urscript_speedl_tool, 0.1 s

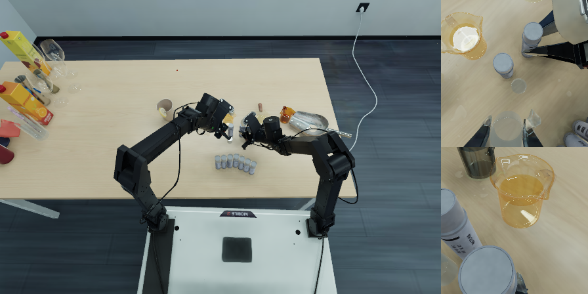R 88 913 563, -66 52 55, 65 2 76, 23. L -6 812 515, 41 84 37, 68 -1 -73, 25. Camera 957, -1 88 47, 100 1 0

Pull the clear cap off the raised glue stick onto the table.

speedl(in_tool([0.000, 0.000, 0.000, -0.01, -0.02, -0.02]), a=5) # right
rq_move(127) # right
speedl(in_tool([-0.028, -0.021, 0.009, 0.36, 0.00, -0.53]), a=5) # left
rq_move(255) # left
